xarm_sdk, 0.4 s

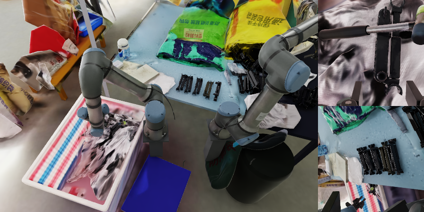R 206 -592 1213, 38 64 -66, -44 -51 -74, 88. L 196 586 559, 32 -29 -90, -64 -77 2, 46. Camera -750 211 1968, 62 -2 -79, -3 -100 0
right.set_servo_cartesian([206.3, -591.8, 1212.8, -131.8, 5.0, -35.4])
right.set_gripper_position(850)
left.set_servo_cartesian([196.2, 586.4, 559.2, 178.7, -25.9, -39.4])
left.set_gripper_position(442)

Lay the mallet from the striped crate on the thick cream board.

right.set_servo_cartesian([206.2, -591.5, 1212.9, -131.8, 5.0, -35.4])
left.set_servo_cartesian([195.7, 569.9, 513.3, 179.8, -27.8, -43.3])
left.set_gripper_position(446)
